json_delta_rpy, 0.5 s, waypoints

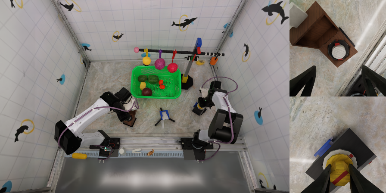R 255 -370 66, 23 2 -97, 10 -100 0, 24. L 156 156 133, 7 -15 -99, -89 -45 0, 65. Camera -177 1 945, 50 4 -87, 1 -100 -4

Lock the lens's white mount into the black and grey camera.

{"right": {"position": {"x": -0.5, "y": -2.9, "z": 0.1}, "rotation": {"roll": 0.0, "pitch": 1.0, "yaw": 0.5}, "grip": 0.13}, "left": {"position": {"x": -0.3, "y": 0.2, "z": 0.0}, "rotation": {"roll": 0.0, "pitch": 0.0, "yaw": -0.1}, "grip": 0.67}}
